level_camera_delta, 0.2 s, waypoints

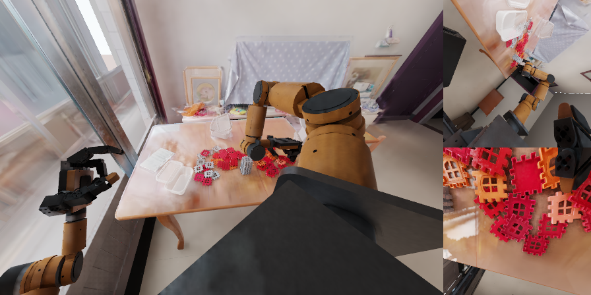R 391 660 644, 4 98 -18, -94 10 34, 63, tips -94 -74 149, -115 -137 149, -89 -155 152, -38 -91 42, -19 -109 35. L -334 351 302, 97 -2 26, -26 -10 96, 69, tips -93 70 152, -117 143 154, -92 160 151, -37 91 42, -18 109 35. Base. Head -38 42. Camera 679, 0 66 75, 100 0 0

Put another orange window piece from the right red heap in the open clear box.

R500501500500500500498t500499499i501501500m500500500r500500500l500500500 L500500500500500500499t500500500i500500500m500500500r500500500l500500500 B500500500
